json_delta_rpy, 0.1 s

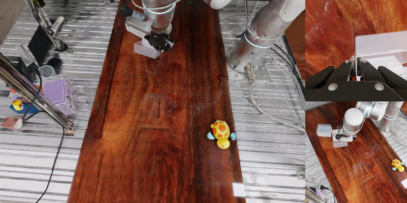R 414 17 76, -1 -28 -96, 92 -39 10, 2. Camera 399 597 691, 4 -45 -89, -100 -7 0

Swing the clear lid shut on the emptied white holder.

{"arm": {"position": {"x": -0.3, "y": -1.8, "z": 2.3}, "rotation": {"roll": 2.7, "pitch": -0.9, "yaw": -0.1}, "grip": 0.00}}
